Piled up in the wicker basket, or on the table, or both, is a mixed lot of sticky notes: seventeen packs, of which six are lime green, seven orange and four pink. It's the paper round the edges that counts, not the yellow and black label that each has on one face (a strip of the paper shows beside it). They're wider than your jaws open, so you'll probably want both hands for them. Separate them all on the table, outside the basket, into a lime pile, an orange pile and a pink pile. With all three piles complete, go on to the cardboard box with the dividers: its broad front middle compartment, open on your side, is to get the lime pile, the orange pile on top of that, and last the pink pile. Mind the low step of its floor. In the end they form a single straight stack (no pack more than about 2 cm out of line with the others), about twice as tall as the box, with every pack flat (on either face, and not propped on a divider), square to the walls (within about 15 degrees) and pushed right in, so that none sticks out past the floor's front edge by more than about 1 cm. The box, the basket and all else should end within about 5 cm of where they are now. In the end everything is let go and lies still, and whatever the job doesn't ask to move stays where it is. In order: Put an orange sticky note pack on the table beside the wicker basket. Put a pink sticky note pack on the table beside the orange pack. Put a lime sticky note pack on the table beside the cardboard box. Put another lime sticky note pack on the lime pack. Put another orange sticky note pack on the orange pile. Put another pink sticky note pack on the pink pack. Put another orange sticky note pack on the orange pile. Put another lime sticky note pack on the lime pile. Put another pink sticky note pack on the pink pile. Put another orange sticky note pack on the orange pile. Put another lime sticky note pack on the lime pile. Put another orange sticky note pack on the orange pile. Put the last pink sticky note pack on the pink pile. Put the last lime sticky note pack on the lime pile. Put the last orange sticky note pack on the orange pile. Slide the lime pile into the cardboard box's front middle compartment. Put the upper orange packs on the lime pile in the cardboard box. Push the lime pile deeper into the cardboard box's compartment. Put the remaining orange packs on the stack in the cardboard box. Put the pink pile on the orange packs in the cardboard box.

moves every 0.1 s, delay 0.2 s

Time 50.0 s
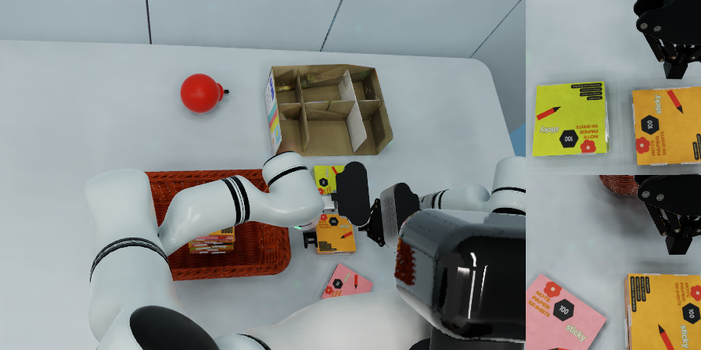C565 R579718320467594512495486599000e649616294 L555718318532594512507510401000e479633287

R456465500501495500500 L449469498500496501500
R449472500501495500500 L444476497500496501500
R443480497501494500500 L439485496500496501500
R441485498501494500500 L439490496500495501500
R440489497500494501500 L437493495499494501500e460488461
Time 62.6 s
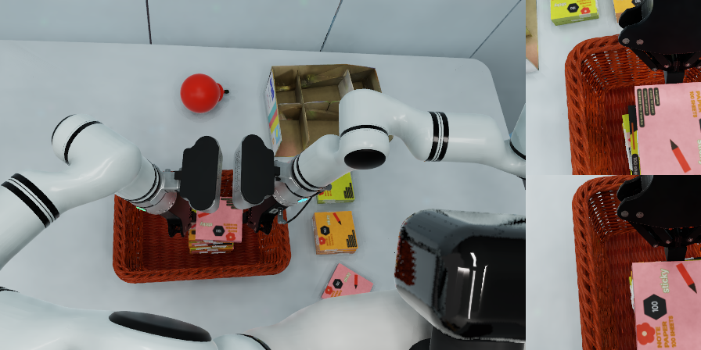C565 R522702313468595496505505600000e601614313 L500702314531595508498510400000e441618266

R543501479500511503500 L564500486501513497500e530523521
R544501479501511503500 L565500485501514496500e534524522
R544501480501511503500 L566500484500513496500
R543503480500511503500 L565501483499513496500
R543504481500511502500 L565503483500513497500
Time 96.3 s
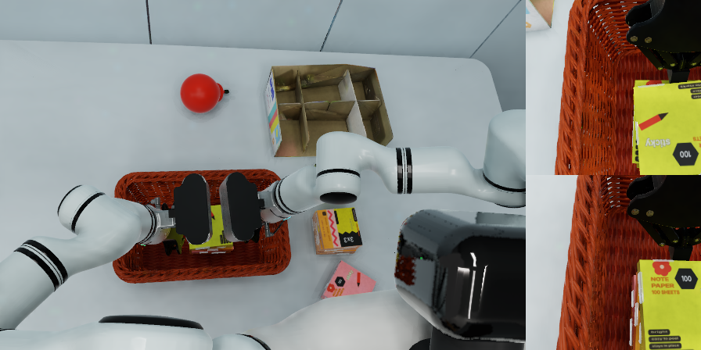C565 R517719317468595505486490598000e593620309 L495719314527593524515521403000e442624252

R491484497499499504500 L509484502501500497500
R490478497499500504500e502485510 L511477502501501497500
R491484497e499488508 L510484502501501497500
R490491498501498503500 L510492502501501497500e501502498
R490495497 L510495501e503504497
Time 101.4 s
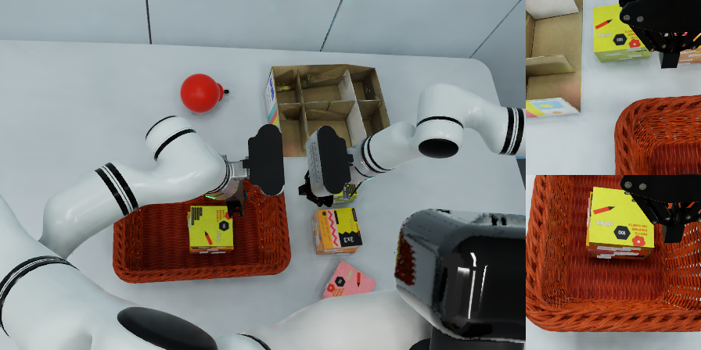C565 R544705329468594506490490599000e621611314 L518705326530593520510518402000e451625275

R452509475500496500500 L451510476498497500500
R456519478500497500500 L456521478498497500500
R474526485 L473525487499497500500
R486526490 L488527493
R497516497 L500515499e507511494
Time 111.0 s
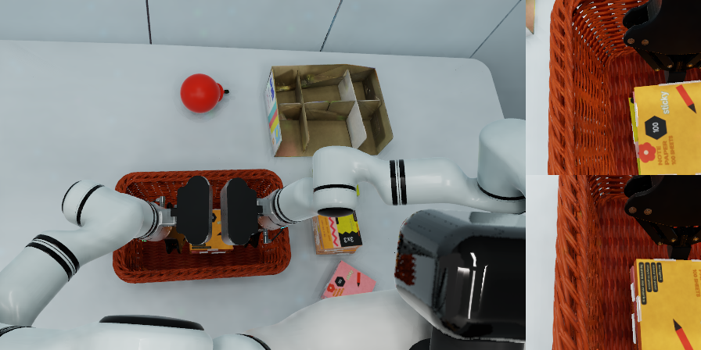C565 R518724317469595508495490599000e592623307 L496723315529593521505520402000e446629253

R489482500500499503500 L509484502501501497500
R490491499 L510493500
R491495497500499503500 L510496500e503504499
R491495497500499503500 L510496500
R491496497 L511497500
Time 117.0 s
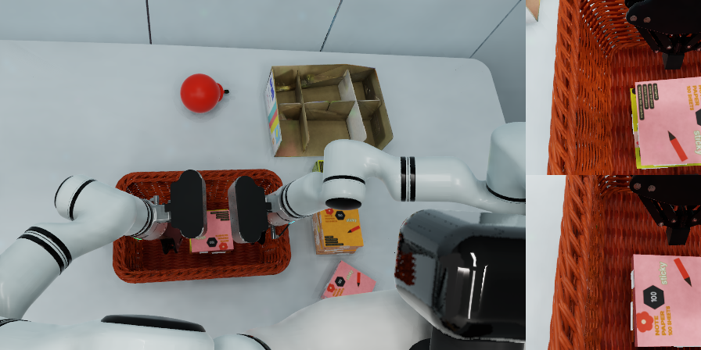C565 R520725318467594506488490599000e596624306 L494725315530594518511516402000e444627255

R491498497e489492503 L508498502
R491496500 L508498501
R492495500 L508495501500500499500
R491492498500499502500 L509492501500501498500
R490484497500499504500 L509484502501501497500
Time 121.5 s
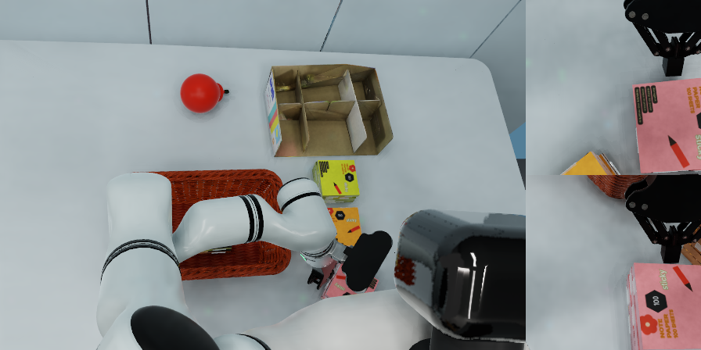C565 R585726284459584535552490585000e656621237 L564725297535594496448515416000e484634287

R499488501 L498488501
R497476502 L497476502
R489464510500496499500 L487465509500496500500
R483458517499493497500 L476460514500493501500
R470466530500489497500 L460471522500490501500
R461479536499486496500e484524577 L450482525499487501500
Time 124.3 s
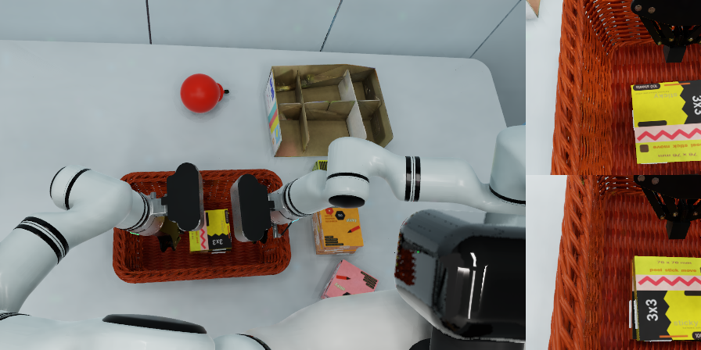C565 R521723318467594506488490599000e597626306 L493723315530594516512513402000e444626257

R494514500 L503513501504500500500
R495514498e491500498 L505513501
R494508496e491496501 L505508500
R491500498 L508502501
R491497498 L508499502
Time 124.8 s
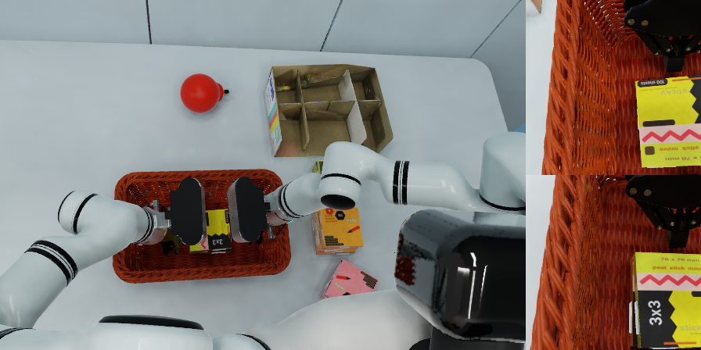C565 R519729319465594505488490599000e594627304 L494728316529593523512520403000e447630253

R492498497 L509498501
R492496498500499502500 L508495500
R491492497500499503500 L509492501501501498500
R491484497500500503500e503489510 L510484502501501497500
R490478496499499503500e504485513 L510478502501500496500
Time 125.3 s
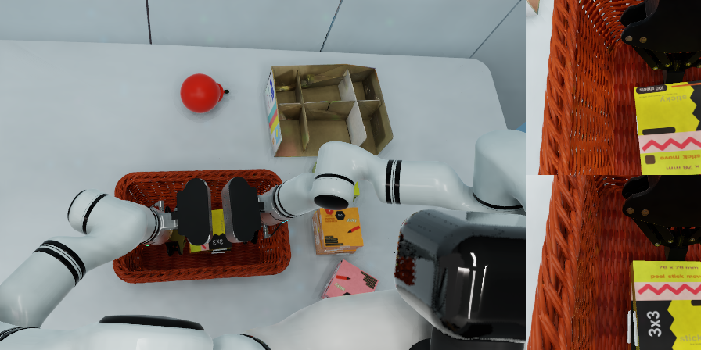C565 R517728319466594506488490599000e592625304 L495728316528593522512520403000e448631253

R489482498500498504500 L509484502501500497500e499499496
R489491497500499504500 L509493501e502502497
R490495496 L510497501
R490495496 L510497501
R490496496 L510497501
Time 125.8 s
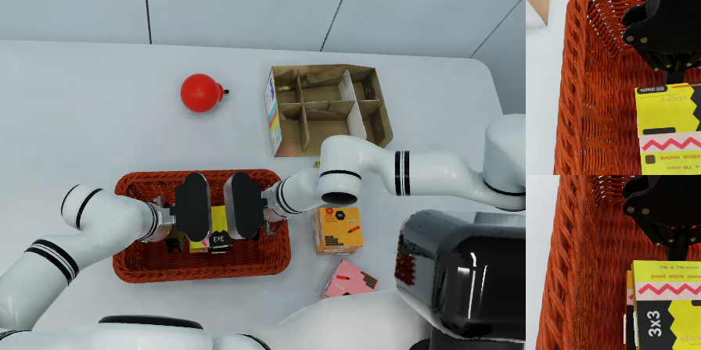C565 R517724319465594506488490599000e594622308 L495723316529593523513520403000e446629252

R490496496 L510497502
R490496496 L510497502
R490496496 L509496501
R491484497 L511485502
R493472497 L512473503
R502461504 L521463509502502498500
R511456508 L530458513502502498500
R524463515500501502500 L544463520502503498500
R534471519 L553471524502504498500
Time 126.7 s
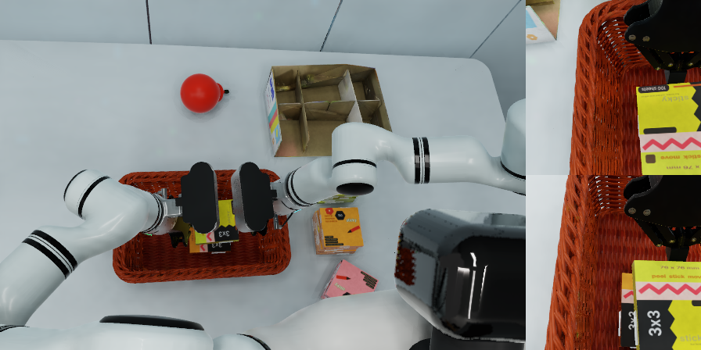C565 R521714320465594505488490599000e600617312 L499713317529593522514519403000e446628255

R542482522500502503500 L561481526502504497500e533517541
R544489523500502503500 L564488526502504497500e541518538
R544496522499502503500 L565495524501504497500
R543500522499503503500 L564498525501504497500
R543503522499504503500 L563501524501503497500
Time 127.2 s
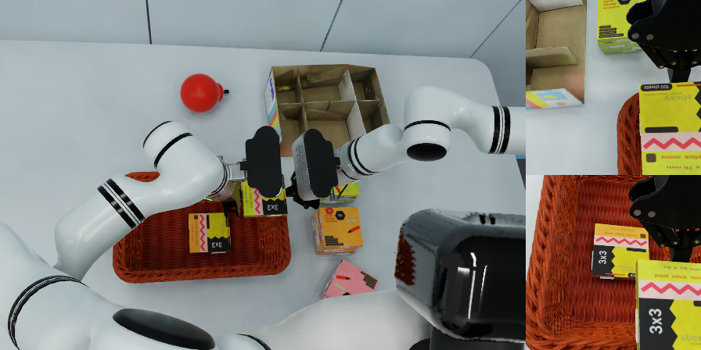C565 R543705330465594506488489599000e620608315 L521705329528593522511520403000e458632273

R543505523500504502500 L563503524501503497500
R542509523500504502500 L563506523501504497500
R541512522500503503500 L562508522502504497500
R534517518499504503500 L554512518502503497500
R527521515499504502500 L548516514501503497500
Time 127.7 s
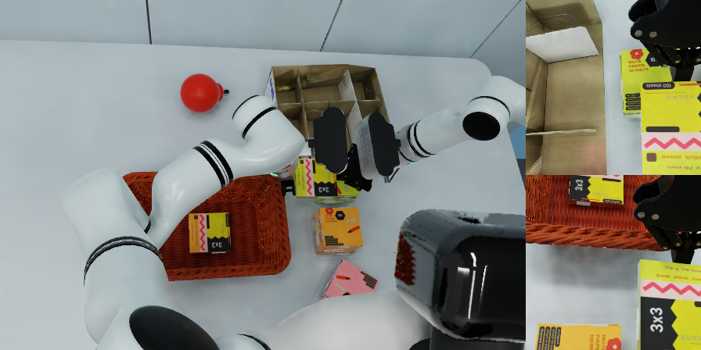C565 R569709341465593507490489599000e636607309 L546711341529593521508520402000e480633288

R512521507499502502500 L533516508500502497500
R501519501499502502500 L522514502500501497500e516493506
R502511499499501501500 L505508500500500499500e500494506
R507504500499501500500 L493500502501500500500
R505501500e503505495 L493498502
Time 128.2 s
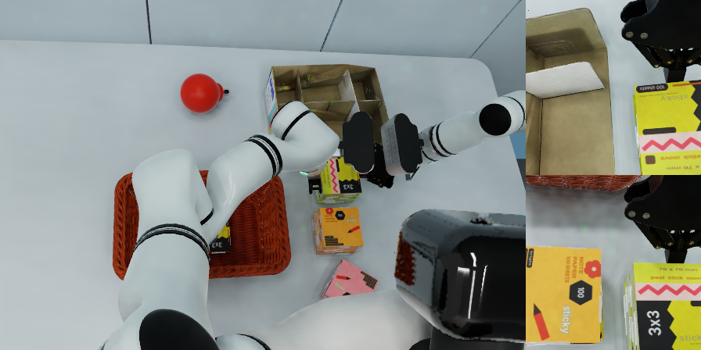C565 R582720347465594508493489599000e639613305 L559720346530593521506520402000e495630293

R503501499e502505496 L495500501
R500502497
R500502497
R500501498
hold
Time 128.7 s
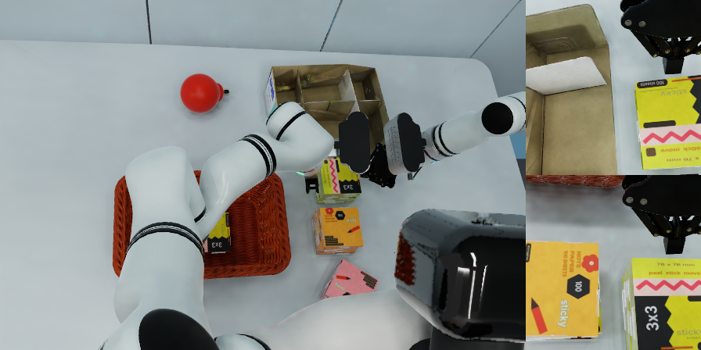C565 R583720348465593507494490599000e639614304 L558720346531593521506520402000e493629293

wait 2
R499489499 L499488499
R498477498 L499477498
R490465494 L487467492
R483459487502498500500 L476462485
R470469478502496500500 L460476476500498502500e454498491
R464484472501497499500 L452490470e450503480
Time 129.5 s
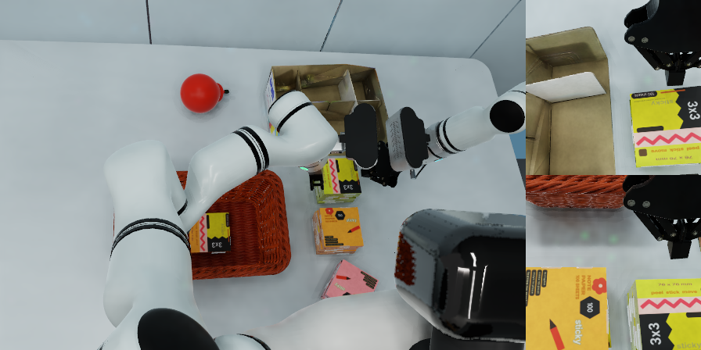C565 R579710344465593507495491600000e642609305 L557708343532592521506520402000e486628293

R455494469501496500500 L447501467
R451499470502496501500e477517507 L446505469500497500500
R449502472501496501500e469522507 L444507471499496501500
R446503473500496501500 L443507475499497501500
R443503479500496500500 L442506480e462495454
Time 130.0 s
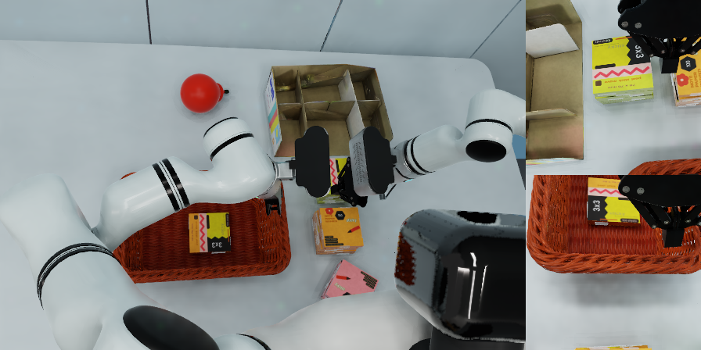C565 R560705330465594507493490599000e635608309 L533704327531593522508521403000e462629281

R442503482500496500500 L440506482499497500500e466491452
R443508485500497501500 L442511485499496500500
R443513486500497501500 L442517486500496501500
R454527489 L452530490500496501500
R463538490 L463541491499497500500
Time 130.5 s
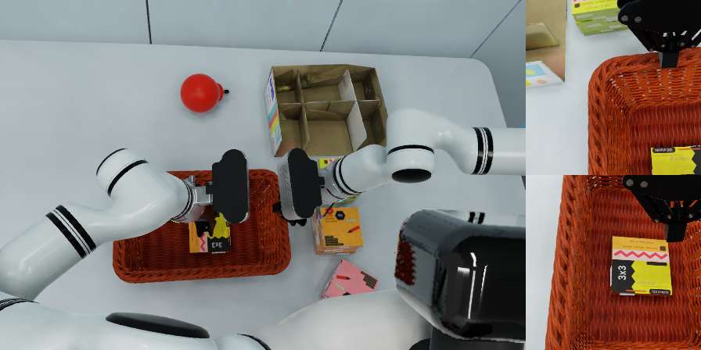C565 R533708322465594506489490599000e614617312 L505708319530593523509521403000e445626261

R481538493 L482538494
R489530494 L494531497e512516493
R496516497 L502515500e510512496
R498504497 L502505499
R498499499
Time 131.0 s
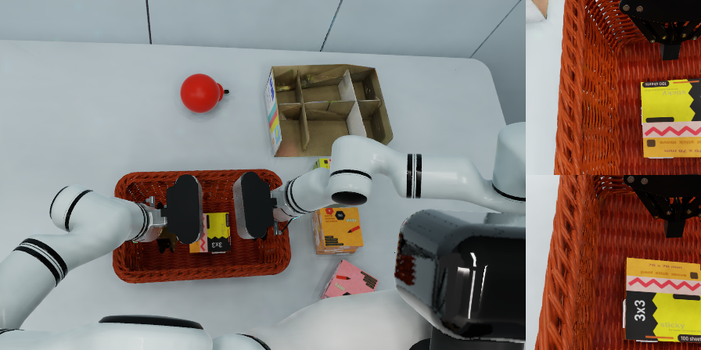C565 R521724319465593506488489599000e598625307 L492724316529593523512521403000e444627252

hold
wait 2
R499502500 L500502501500501500500
R498504499500501500500 L500504501500502500500
R499504498 L502503501
R499504497500501500500 L503503500500502500500
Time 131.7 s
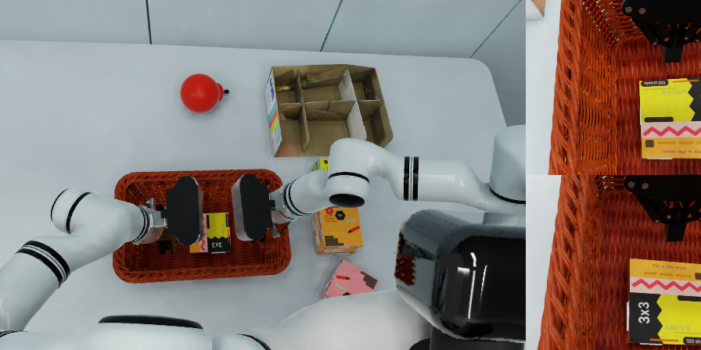C565 R520725319465593506488490599000e597625306 L492725316529593523511521403000e445628252

R500505498500502500500 L503504500
R500505498e496497502 L502504500500502500500
R499505498500501500500e495496502 L503504500
R497503501 L503505500
R498505501501501500500 L504505500
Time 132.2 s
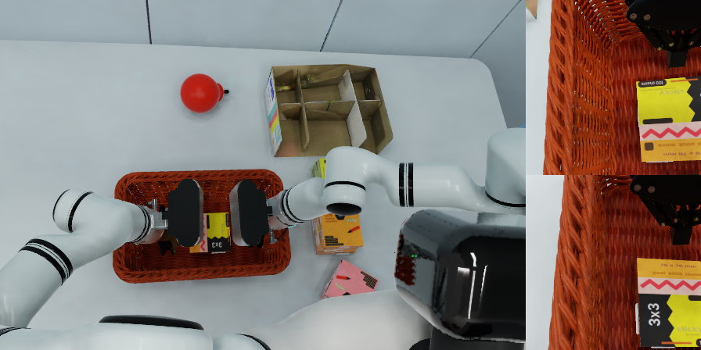C565 R519728317465593506491490599000e596626305 L493727316530593522508521403000e446629253

R498506500 L503505500
R498506499 L504505501
R499505499 L503505500
R499504499 L502503500
R500503499 L501503500
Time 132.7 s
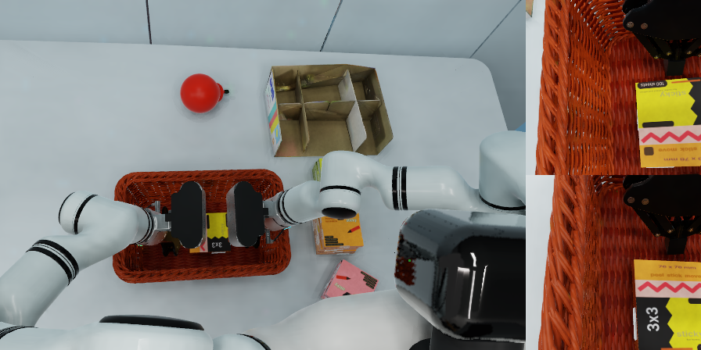C565 R518730318465593507492489599000e594626304 L494730316530593522508521403000e447630253

R500503499 L501502500
R501503500 L501502500
R501502500 L501502500
R501502499 L501502500
R500503499 L501502500
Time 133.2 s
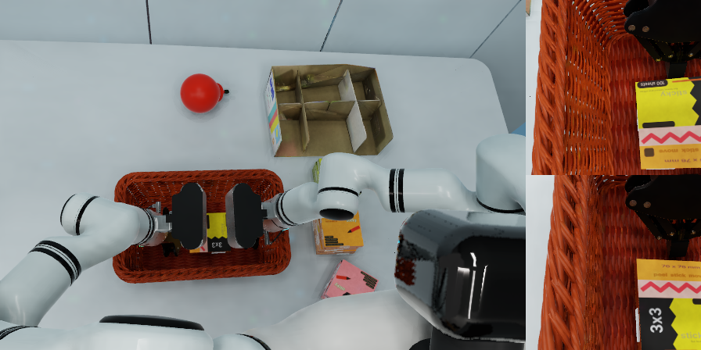C565 R518731318465593507492489599000e593627303 L494731316530593523508521403000e447630254

R500500500 L500500500
R500500500
hold
hold
hold
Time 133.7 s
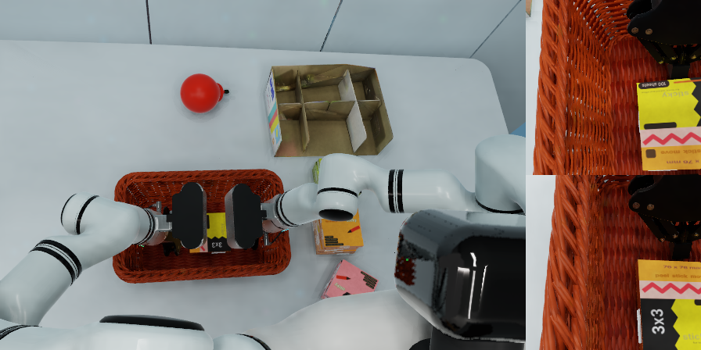C565 R518731317464593507492490599000e593627303 L494731317530593523508521403000e448631254

R500501500
R500502500
R500500500
R500500500
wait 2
R500500500 L503500500
R499499500 L505499499
R496498500 L507498499
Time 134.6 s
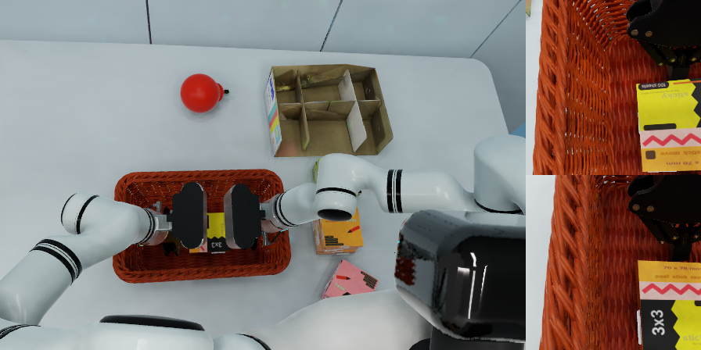C565 R517731317465593507492490599000e593627303 L494731316530593522508521403000e448631254

R494498500 L509498499
R493495499 L509495500500501498500
R492492498499500502500 L510492500501501497500
R490484498499499504500 L509485502501501497500
R490477498500499504500 L510478502501501497500
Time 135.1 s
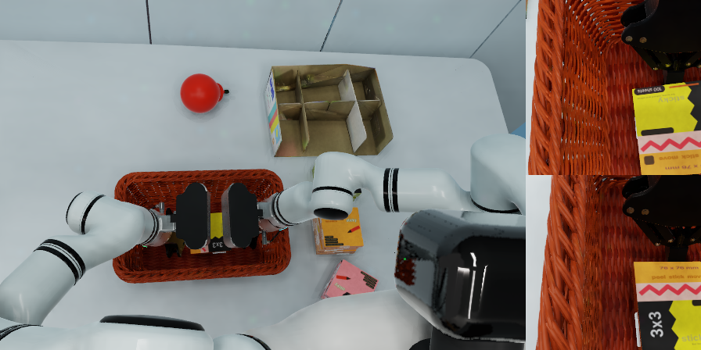C565 R518731318466594507492490599000e591626303 L495731316529593522508520402000e448631254

R490483499500500503500e503490509 L510484502501500497500
R491491499500499503500e499493505 L510492502501501497500
R490494499500499503500 L510496502
R490495499500499503500 L510496502
R490495498500500503500 L510496502
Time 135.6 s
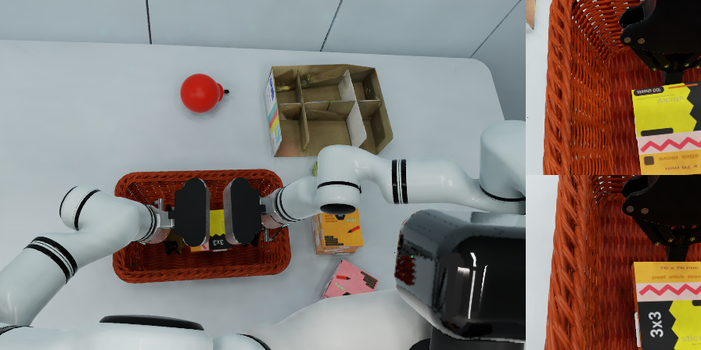C565 R518726318466594507492490599000e593623306 L496726315530593521507520402000e446629253

R490496498500500503500 L510496502
R490496497500499503500 L510496502
R490496497500499503500 L510496502
R490496497500499503500 L510496502
R491484496499499503500 L511485502
R493473496499499503500 L512474502
R499464499500499504500 L518465504
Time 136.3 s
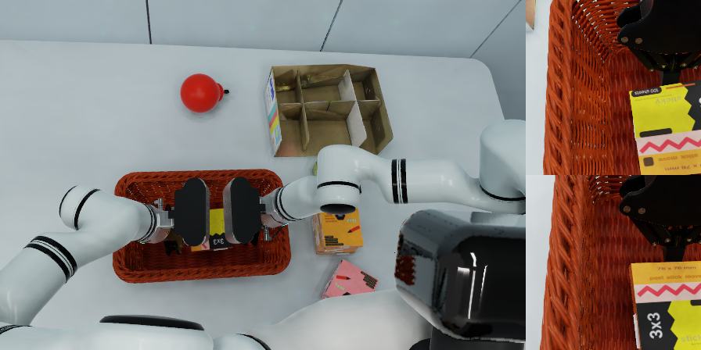C565 R518725318466594507492490599000e594623307 L496725315530593521507520402000e445628254

R505460500500499504500 L524461504
R514463502500500503500 L533465505502502498500
R521468502 L540470505502502498500e511510514
R532476502 L552476505502502497500e521519519
R541481504 L560480505502502497500
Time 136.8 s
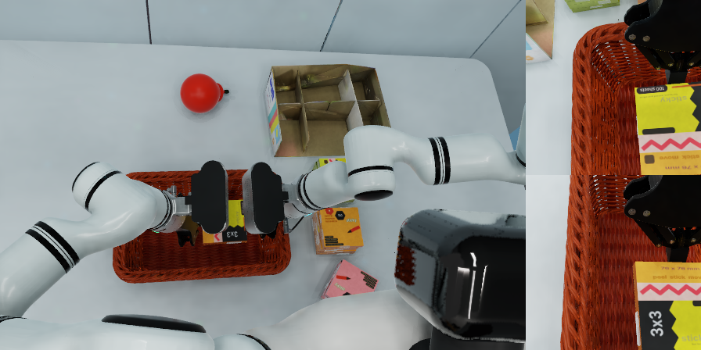C565 R525710317465594507493490599000e604615313 L502710316529593521508520402000e445626257

R547488504 L567486504502503496500
R548493504 L568491505502503496500
R548498503 L568495504501503497500
R548500503500502503500 L568498504501503497500e550518522
R548504503500502503500 L568502503501503496500e549515517
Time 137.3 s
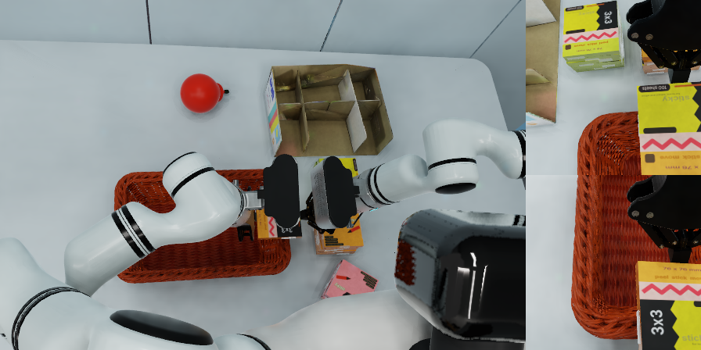C565 R550705319465594507492490599000e628609312 L527706318529593522509520402000e459635269

R547508502 L567505501501502496500
R538514502 L559510501501503497500
R531518503499502502500e522506478 L551515502501503496500
R515517502500502502500e513514482 L535515501501501496500e515496512
R503517499499503503500 L523512499501501497500e504494513
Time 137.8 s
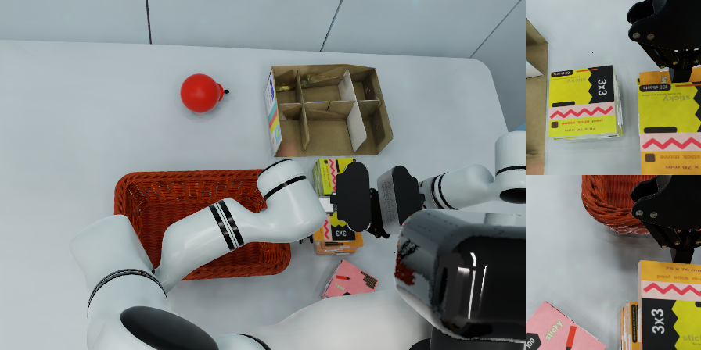C565 R575711320465593507491489599000e647604303 L553712319529593521507520402000e480641277

R501509499500500502500 L504506501501502499500
R508503500500501500500 L493500501501501500500
R506500500e506503492 L494499500
R505501500e504504493 L498500500e496496505
R501501498 Le497496505
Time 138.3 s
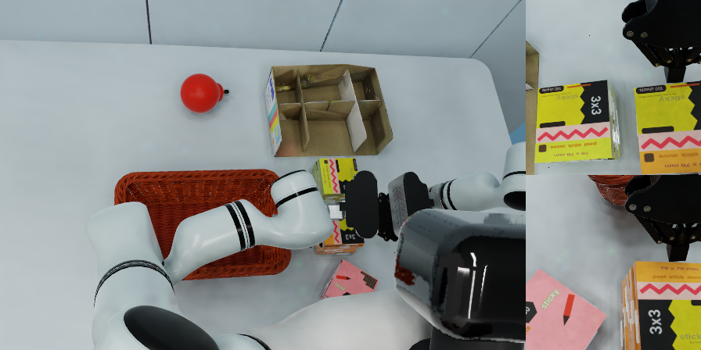C565 R581717320465593508493489599000e650607299 L557717319530593522506521402000e482639280

R500501498 L501498501
hold
hold
R501496502504492499500 L501495503503508502500
R501491505508484498500 L502490506507516504500
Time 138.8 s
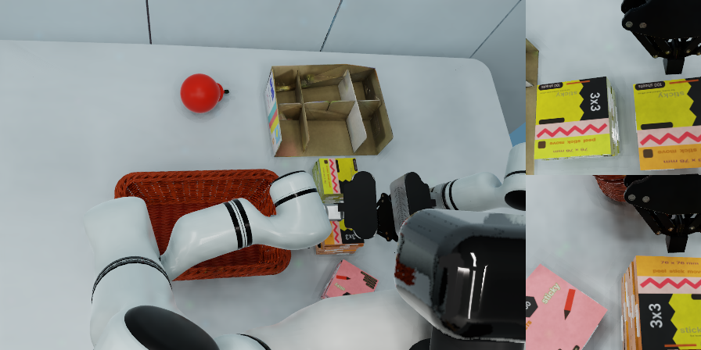C565 R582717320465593508494490599000e651608297 L557717319530593522506521402000e481638282

R501490511514474497500 L501490510511525507500
R501492515518466495500 L499492513514533510500e496477527
R501494516519463493500e499496503 L499494516516536512500e498475528
R500493517520462493500e500498501 L498495517517537513500
R501497513518464492500 L499496516516537513500
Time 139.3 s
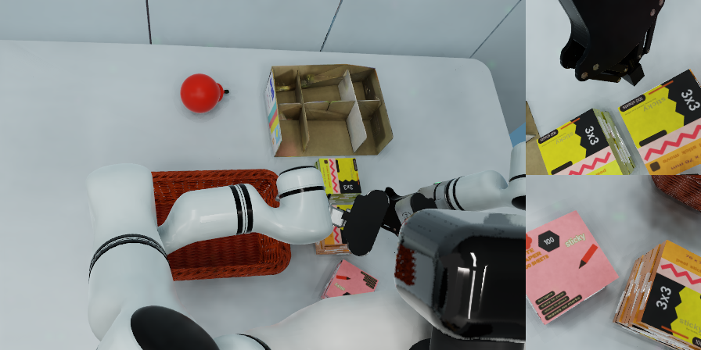C565 R583714324467594513450471582000e650604300 L557714322529592525461536415000e481631290

R502497514519463490500 L499496517516537514500
R499495518520462490500 L499496518516536515500
R499496516519462489500e496499504 L499497517515536515500
R499496517518462488500e496500503 L499497517515536516500
R500498514517464488500 L499496517515536516500e509488508
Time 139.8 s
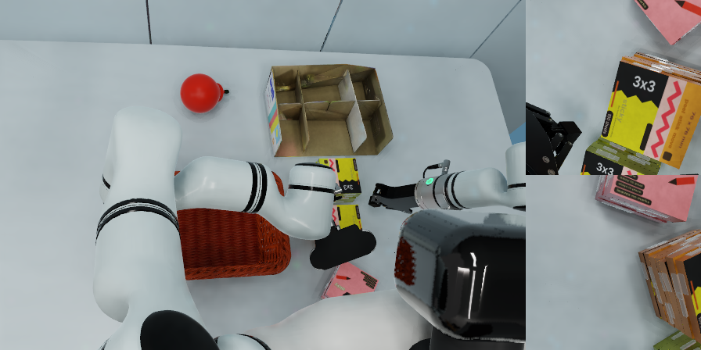C565 R584713331471593524407467515000e648601303 L557713330526591533410535475000e484620300

R501499514517464486500 L501496516514536517500e509492505
R499497516517463485500 L500498515514534517500
R497496517517463485500 L501498513513535517500
R498496518518464485500e494501504 L501497515513535518500
R499497516517464483500e496505501 L500497518514535519500e510497502
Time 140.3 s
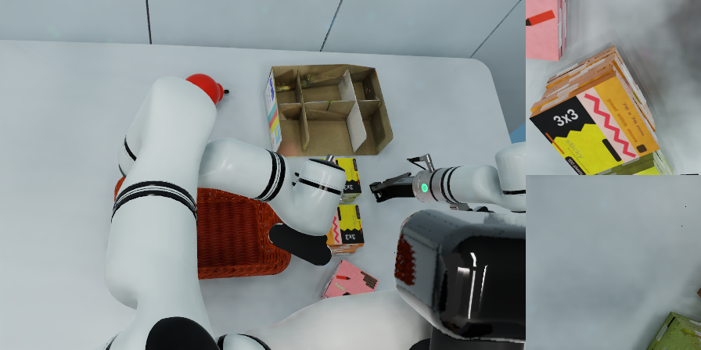C565 R585712338475591534417498444000e644599307 L556712337523589540412501547000e490612305

R501501513515466482500 L501498516513535520500e507503499
R500502513515466482500 L499503512512532520500
R499501515515466482500 L500503512512532520500
R500506510511475485500 L503504511509526516500e509504498
R500510507508482489500 L503507509506519512500e503512495
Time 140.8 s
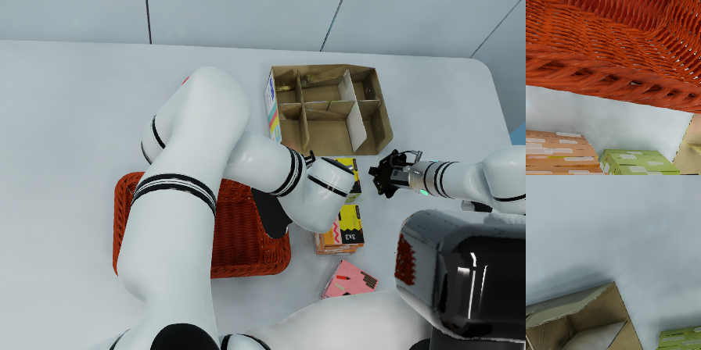C565 R585712347478587545477540411000e641601309 L555712345519586548466460585000e496609306

R499507502504491494500 L499508502502508505500
R500503500 L500503499
hold
hold
hold
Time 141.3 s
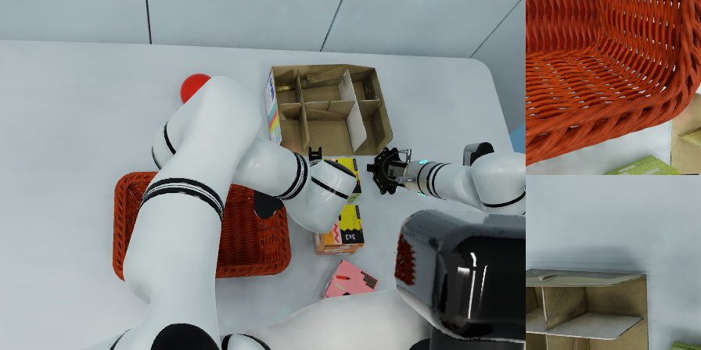C565 R585714350480585549503550414000e639605308 L556714348519584550492450586000e499611306

hold
R498504500497499500500 L502504500498501498500
R496508501495499500500 L503508501496502497500
R495517503497500500500 L500519503497500498500
R495527501 L501528503e498531484
R495532497e496532487 L504533497e501537479
R495533496e496533484 L502535494497499499500
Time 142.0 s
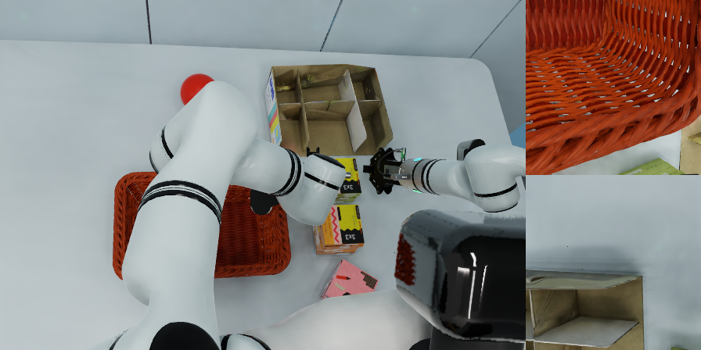C565 R585720351480587545503547412000e637607309 L557719350522585548493453588000e498613304

R497527495 L503526496
R497519496 L503518497e506518485
R493508499 L506509497e504515488
R492502499e501511491 L507503497
R490499499e503511490 L508499500
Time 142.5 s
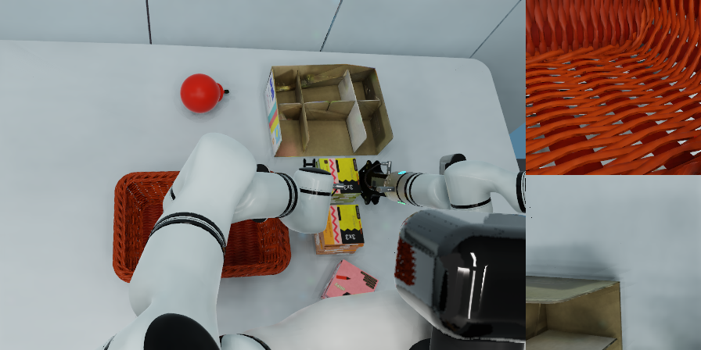C565 R583732350480587544503546411000e634619304 L558732349522586546493454589000e501625296

R491501495 L510498500
R489500495 L512497499
R486498496 L513497498
R486496496499499503500e502508492 L512496498
R486494496499499503500e505508490 L511495497
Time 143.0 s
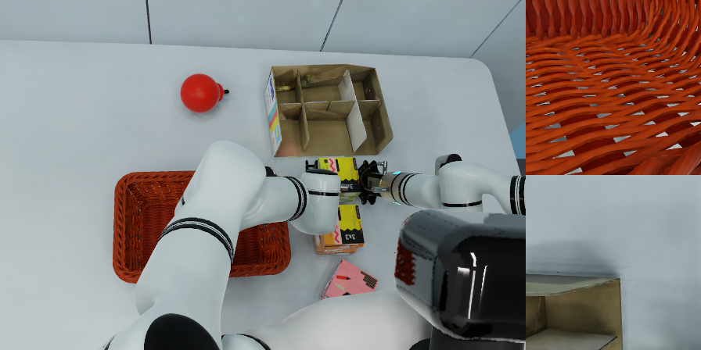C565 R583732350482587545503546412000e634622302 L559732349520587546492455589000e504626295

R486495494498500504500 L512493497
R486494495499498503500 L511492498
R485493498500498503500 L511494499
R485495499500498503500e501503496 L511496498
R485495499500498504500e501504496 L511497497
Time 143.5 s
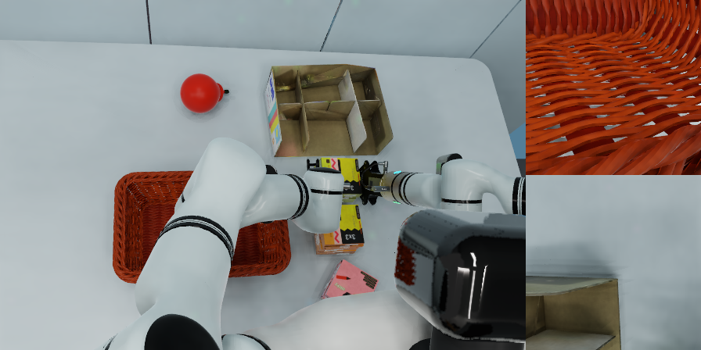C565 R583731350483588544503545411000e635623300 L559731349519587546492455589000e504626295

R486497497499499504500 L511497497
R486497497500498504500 L511497497
R485496498500498503500 L511497497
R486496498500498503500 L511497497
R485496499500498503500 L511497497
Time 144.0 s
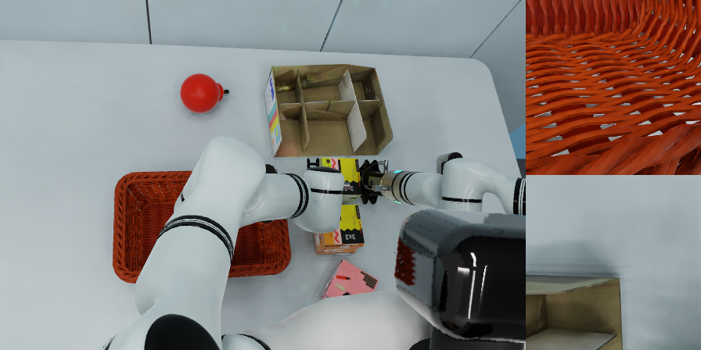C565 R583731350483588544503545411000e636624299 L559730349519587546492454589000e504626295

R485496499500498504500 L511497497
R485496499500498504500 L511497497
R486496498500498503500 L511497497
R486496498500498503500 L512497497
R486496498500498503500 L512497497
R486496504500498503500 L511497503500501497500
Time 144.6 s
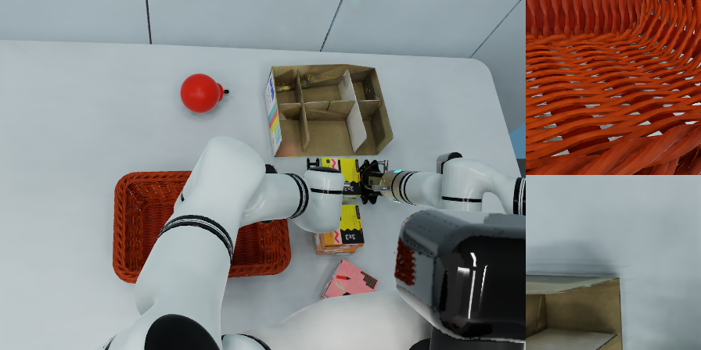C565 R583731350483588544503545411000e635624299 L559730349519587546492454589000e504626295

R485496510500497503500 L511497508500501496500
R485496516501497504500 L511497512500501496500
R486496518501497504500e493498506 L512498514500501496500
R486496517500497503500 L513498513500501495500
R486496516500498503500 L512497512500501495500
R485497515501497503500 L511498511500501496500
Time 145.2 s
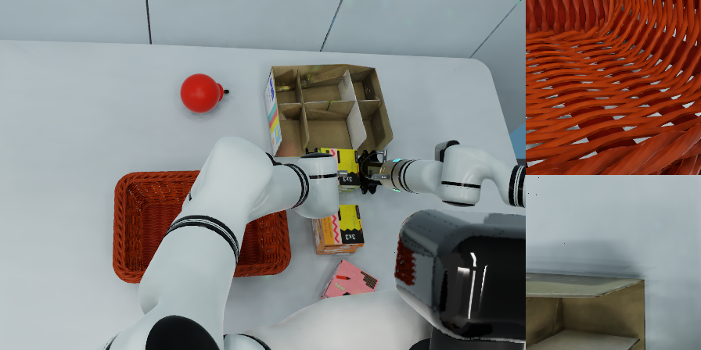C565 R583731356482588544505545411000e633622302 L559730356521586546491454589000e506625295

R485498513501498503500 L511499508501500495500
R486498507500498503500e496505498 L513499504500500496500
R491497502500498503500e502505495 L507500500e505496501
R499500498499500504500 L502499500
R501500499500499503500 L497500499
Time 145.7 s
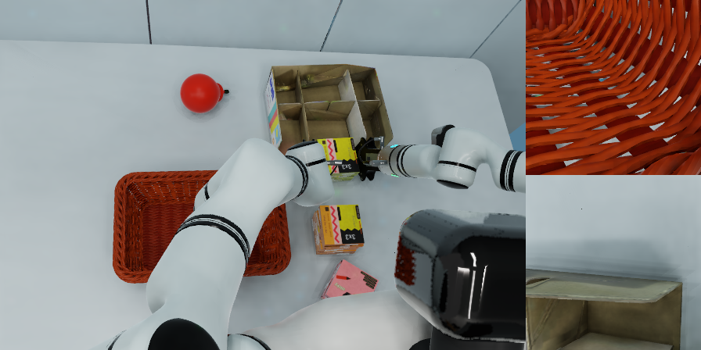C565 R582731363481588544507546411000e630622304 L559731360524585547489455588000e509624295

R505499502 L493500500
R504499501 L494500501
R503499501 L496499502e495504498
Le497504498
L498501500
